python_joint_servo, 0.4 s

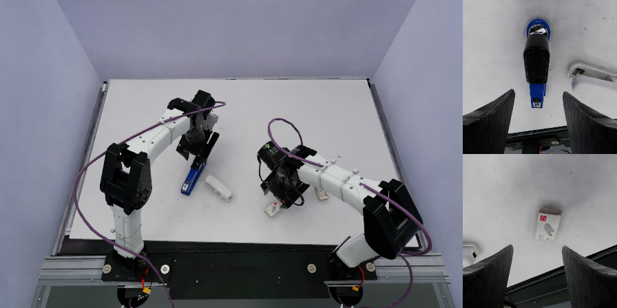R joints 39 88 61 -58 7 84, 202 -121 71, 16 -4 -99, -69 -72 -8, 60. L joints -26 114 97 -64 -1 -5, 339 137 90, 14 -4 -99, -37 -93 -1, 56. Camera -157 10 951, 51 1 -86, -1 -100 -1
right.servo_j([0.686, 1.528, 1.065, -1.009, 0.128, 1.458])
right.gripper.move(0.060)
left.servo_j([-0.454, 1.995, 1.689, -1.123, -0.017, -0.087])
left.gripper.move(0.056)

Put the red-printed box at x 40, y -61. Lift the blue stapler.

right.servo_j([0.703, 1.570, 1.091, -1.099, 0.129, 1.571])
right.gripper.move(0.059)
left.servo_j([-0.448, 1.996, 1.707, -1.161, -0.002, -0.075])
left.gripper.move(0.055)
